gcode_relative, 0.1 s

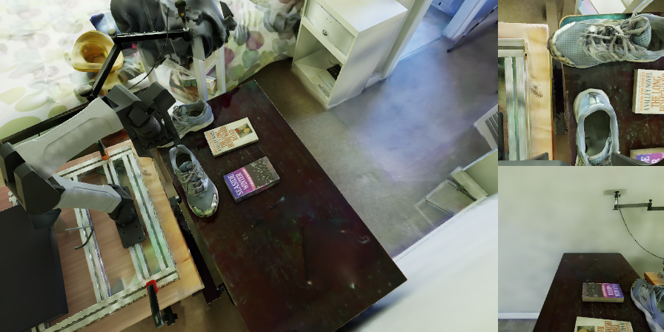R 195 80 175, 7 29 -95, 100 -1 7, 73. Camera 234 -416 932, 20 40 -90, 90 -44 0

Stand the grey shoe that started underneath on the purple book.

G91 G1 X2.0 Y-1.0 Z-12.0 A-0.4 B-0.2 C0.0 S58.6
